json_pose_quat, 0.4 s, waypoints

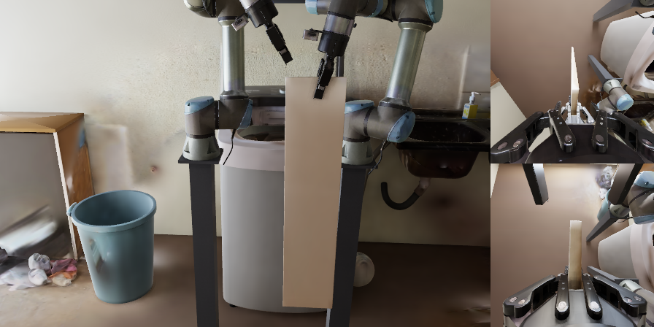R -380 -117 349, 0 22 -97, 100 0 0, 21. L -379 -25 447, 0 -52 -86, 100 0 0, 66. Camera -1602 1 600, 93 7 -36, 8 -100 0
{"right": {"position": [-0.380, -0.117, 0.349], "rotation": [0.081, -0.702, -0.703, -0.078], "gripper": 0.021}, "left": {"position": [-0.379, -0.025, 0.447], "rotation": [0.191, 0.681, 0.682, -0.189], "gripper": 0.066}}

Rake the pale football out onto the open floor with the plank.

{"right": {"position": [-0.396, -0.162, 0.336], "rotation": [0.075, -0.714, -0.693, -0.067], "gripper": 0.000}, "left": {"position": [-0.378, -0.025, 0.447], "rotation": [0.192, 0.681, 0.681, -0.189]}}
